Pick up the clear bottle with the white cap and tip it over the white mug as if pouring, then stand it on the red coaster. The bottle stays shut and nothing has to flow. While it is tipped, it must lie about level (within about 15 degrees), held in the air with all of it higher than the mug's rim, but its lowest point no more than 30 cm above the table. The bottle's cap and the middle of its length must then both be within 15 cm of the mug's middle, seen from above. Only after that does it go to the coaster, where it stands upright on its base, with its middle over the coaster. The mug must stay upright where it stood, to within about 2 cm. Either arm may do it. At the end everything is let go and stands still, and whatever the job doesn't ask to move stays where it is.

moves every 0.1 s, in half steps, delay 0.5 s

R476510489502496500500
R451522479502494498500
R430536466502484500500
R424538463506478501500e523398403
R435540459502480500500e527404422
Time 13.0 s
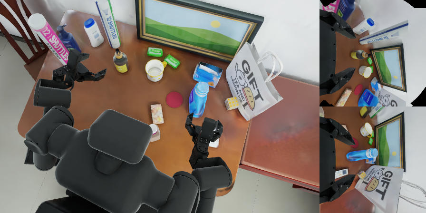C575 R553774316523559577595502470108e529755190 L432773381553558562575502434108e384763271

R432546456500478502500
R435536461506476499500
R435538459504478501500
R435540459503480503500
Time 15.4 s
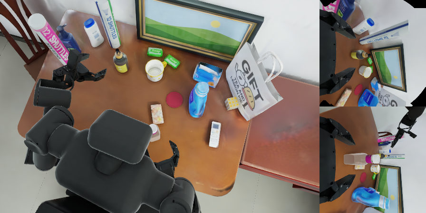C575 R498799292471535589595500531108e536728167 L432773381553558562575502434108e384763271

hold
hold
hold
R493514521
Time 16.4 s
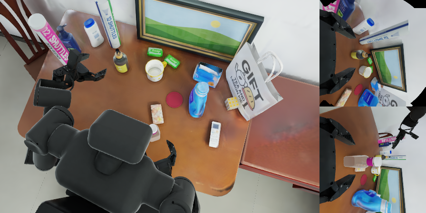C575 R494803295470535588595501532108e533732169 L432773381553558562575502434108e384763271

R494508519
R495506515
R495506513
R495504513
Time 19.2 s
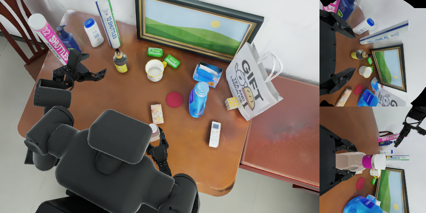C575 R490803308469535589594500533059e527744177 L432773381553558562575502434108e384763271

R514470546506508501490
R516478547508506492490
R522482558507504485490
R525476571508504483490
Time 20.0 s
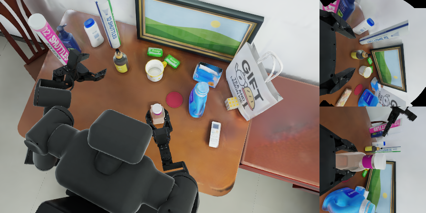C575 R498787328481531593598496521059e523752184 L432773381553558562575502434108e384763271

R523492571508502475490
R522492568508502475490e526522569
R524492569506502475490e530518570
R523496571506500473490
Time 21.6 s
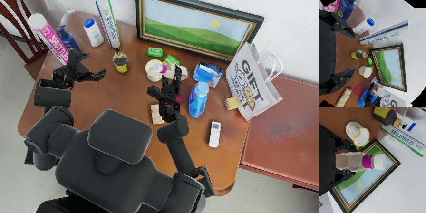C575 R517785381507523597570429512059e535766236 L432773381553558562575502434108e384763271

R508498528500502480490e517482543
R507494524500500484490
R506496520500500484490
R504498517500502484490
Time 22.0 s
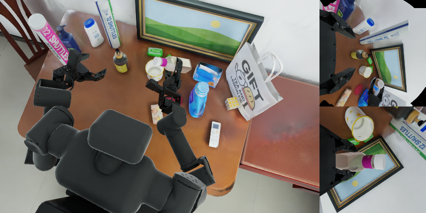C575 R520785390512521597556418510059e536764246 L432773381553558562575502434108e384763271

R503498515500502484490
R503498515498500483490e510486527
R503498513499500485490e513486523
R504494511499498477490
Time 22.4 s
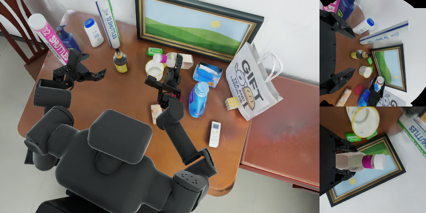C575 R522786395517519597543410510059e538762254 L432773381553558562575502434108e384763271

R503500507495498466490
R501498504492496461490
R499496504492494461490
R499494504495494466490
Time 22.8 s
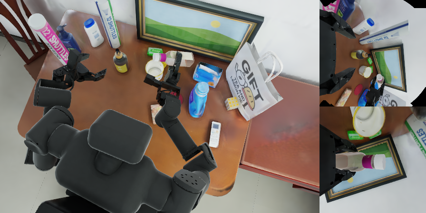C575 R523786398520518596533406511059e538760259 L432773381553558562575502434108e384763271

R502498502494494470490
R502498500496496483490e515484516
R504494501499500494490
R500492502
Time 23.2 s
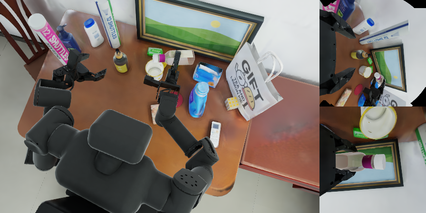C575 R523786398522518596508402517059e541757263 L432773381553558562575502434108e384763271

R498494502
R498496502
R500496502
R500496502
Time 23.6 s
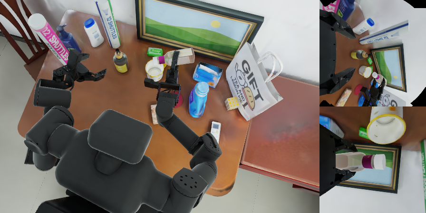C575 R524787398522519596494402520059e543754266 L432773381553558562575502434108e384763271

hold
hold
hold
hold
R502498500504502511490
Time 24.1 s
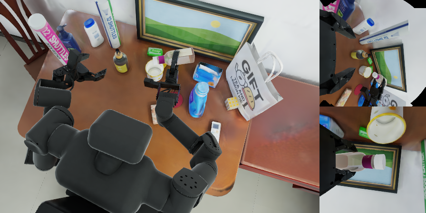C575 R523786398522518596494402520059e543754266 L432773381553558562575502434108e384763271

R502498500505504522490
R499502496505508532490
R495502495506510538490
R494500489506512538490
R500500484504516536490
R499502477504518536490
R497500475506518536490
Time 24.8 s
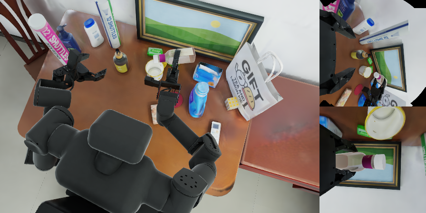C575 R524785399522517596504401516059e542755265 L432773381553558562575502434108e384763271

R499502469506518536490e476516480
R499502465506520536490e478514481
R498496465507518534490
R496500462509518535490
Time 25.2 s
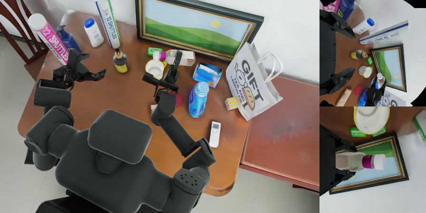C575 R524784396529519594534406509059e536760261 L432773381553558562575502434108e384763271

R499504459509520535490
R497506456509520535490
R495504456509520535490e472512467
R496508454511520535490e479510467
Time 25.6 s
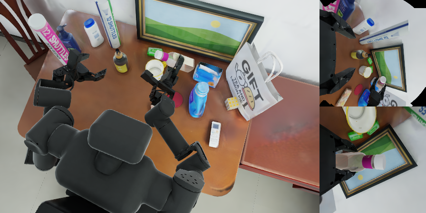C575 R524783390536522591556418497059e529763256 L432773381553558562575502434108e384763271

R502502455512520531490
R500508453512520531490
R496508454513520534490
R498512454513520534490e481506465
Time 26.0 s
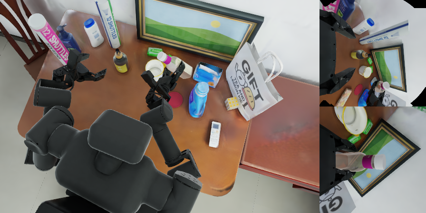C575 R524783383543524587571432484059e521767250 L432773381553558562575502434108e384763271

R499514457514520532490e489504467
R503514460514520528490
R498522461514522530490
R496526462514522530490e493502474
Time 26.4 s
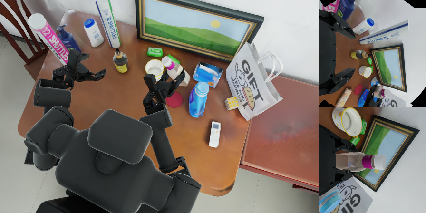C575 R525783373551527582581454465059e514769242 L432773381553558562575502434108e384763271

R498532465516520528490
R497538467517520526490
R497560469508516518490e505500485
R497562477502508509490e520502494
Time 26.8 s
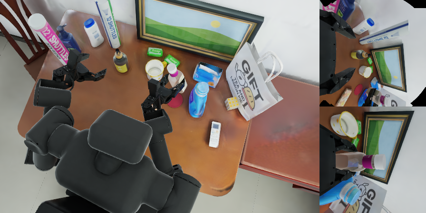C575 R525784366556530577582474450059e510769236 L432773381553558562575502434108e384763271

R498554483501504504490
R496540489
R495536493e525500508
R495530497e536500514
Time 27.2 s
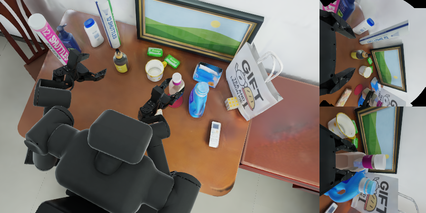C575 R525792358563533570575498434059e508769232 L432773381553558562575502434108e384763271

R499518504
R495514503
R496516499e527498516
R496514501e535498520
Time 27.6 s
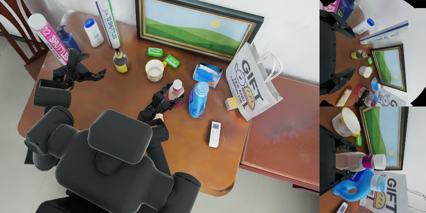C575 R526801355564534569573500432059e510770231 L432773381553558562575502434108e384763271

R499508506
R495510503
R496512499
R496508501e518498512
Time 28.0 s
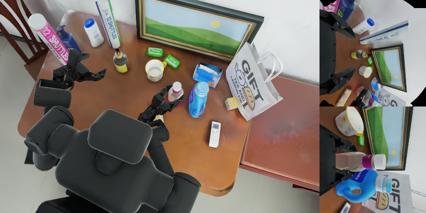C575 R525806355564535569573500432059e515770233 L432773381553558562575502434108e384763271

R496502501e518498512
hold
hold
hold
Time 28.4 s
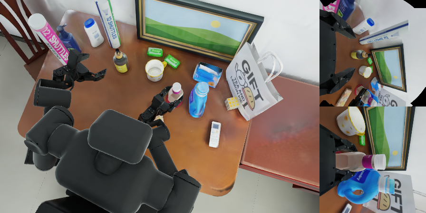C575 R526807355564534569574499432059e518769235 L432773381553558562575502434108e384763271

hold
hold
hold
R500500500500500502526
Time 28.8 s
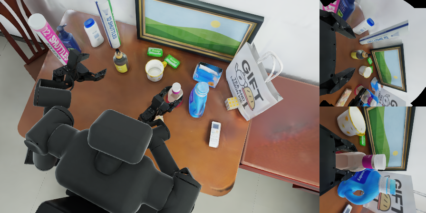C575 R525808355564534569574499433059e520769237 L432773381553558562575502434108e384763271

R500500500500502502526
R500500500500502500522
R500502500500500500510
hold
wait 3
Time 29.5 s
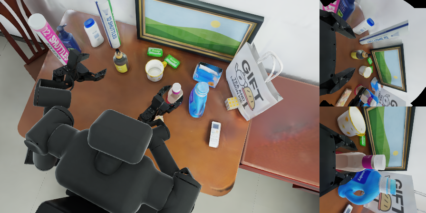C575 R525808355563534569574500432078e520769237 L432773381553558562575502434108e384763271

R487492485500500500524
R472484469500500500524
R458478456498500500518
R453472451498500500508
R466480468
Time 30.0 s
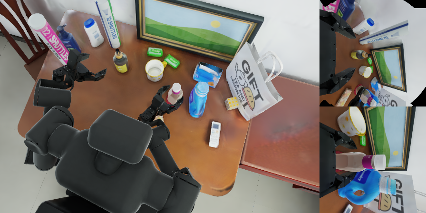C575 R525808355564534569574500432084e520769236 L432773381553558562575502434108e384763271

R465474466
R461458455
R456454458
R465458464
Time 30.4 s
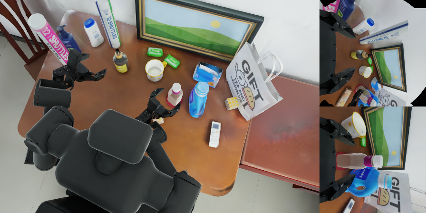C575 R520803349564534569573500432108e519769233 L432773381553558562575502434108e384763271

R480476479e483500476
R492494492e485500482
R499504496
hold
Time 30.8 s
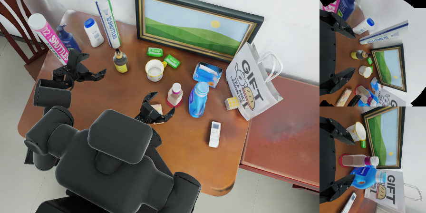C575 R512795341564534569573500432108e518769227 L432773381553558562575502434108e384763271

hold
hold
hold
hold
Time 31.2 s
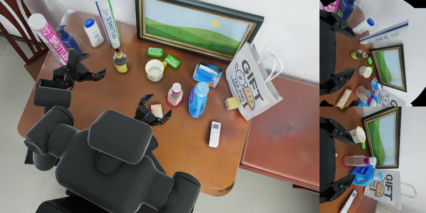C575 R509792338564534569573500432108e516769225 L432773381553558562575502434108e384763271

hold
hold
hold
hold
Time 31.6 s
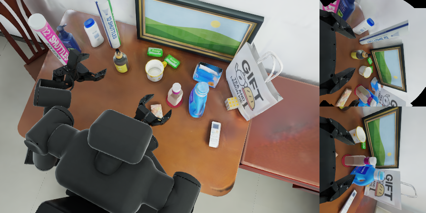C575 R509792338564534569573500432108e516769224 L432773381553558562575502434108e384763271

hold
hold
hold
hold
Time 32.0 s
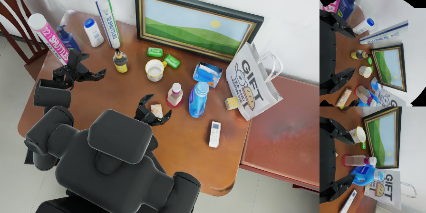C575 R509792338564534569573500432108e516769224 L432773381553558562575502434108e384763271

done
